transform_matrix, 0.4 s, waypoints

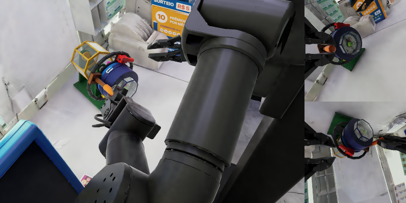R 312 -97 221, 92 36 -15, 22 -15 96, 28. L 349 127 191, 58 -64 -50, 27 73 -63, 21. Camera -21 596 847, 27 -58 -77, -90 -43 0
right matrix: -0.329 0.218 0.919 0.312 0.919 -0.150 0.364 -0.097 0.217 0.964 -0.151 0.221; gripper: 0.028
left matrix: -0.772 0.268 0.576 0.349 -0.227 0.731 -0.643 0.127 -0.594 -0.628 -0.504 0.191; gripper: 0.021

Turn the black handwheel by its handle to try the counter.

right matrix: -0.328 0.219 0.919 0.312 0.920 -0.148 0.363 -0.097 0.215 0.965 -0.153 0.221
left matrix: -0.773 0.279 0.570 0.325 -0.226 0.718 -0.658 0.065 -0.593 -0.638 -0.491 0.228; gripper: 0.010
